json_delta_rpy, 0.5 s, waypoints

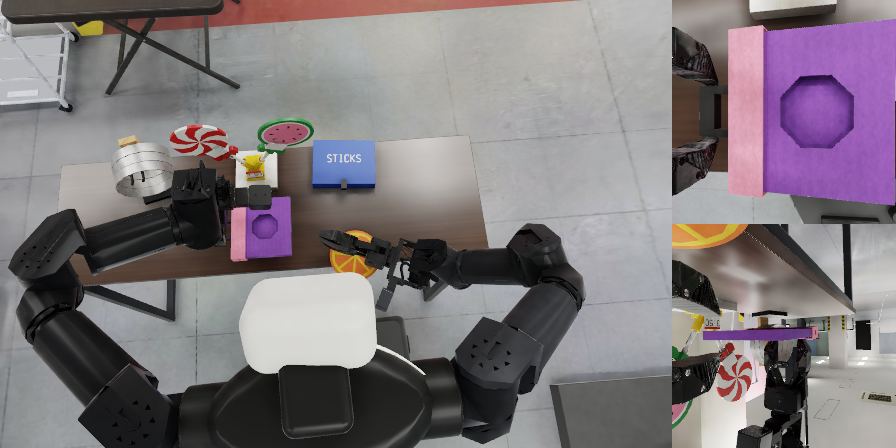R 372 -20 101, 41 91 0, 0 -1 100, 39. L 417 220 100, -1 8 -100, -100 5 1, 52. Camera 38 -32 1269, 30 -2 -95, -11 -99 -1

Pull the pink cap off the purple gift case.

{"right": {"position": {"x": 0.1, "y": 0.2, "z": 0.2}, "rotation": {"roll": -0.1, "pitch": 0.0, "yaw": 0.0}, "grip": 0.42}, "left": {"position": {"x": 34.9, "y": -40.6, "z": 4.5}, "rotation": {"roll": 1.7, "pitch": -0.9, "yaw": -17.6}, "grip": 0.11}}
